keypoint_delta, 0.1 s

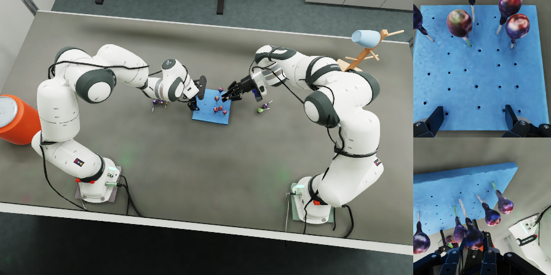R 112 1102 622, -81 51 -28, 7 -38 -92, 24. L -22 1188 635, 37 93 -5, -13 0 -99, 85. Camera 1206, 2 94 34, 100 -2 0

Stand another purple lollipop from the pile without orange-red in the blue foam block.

R500501498505493476501511520 L500508500500500505500500496
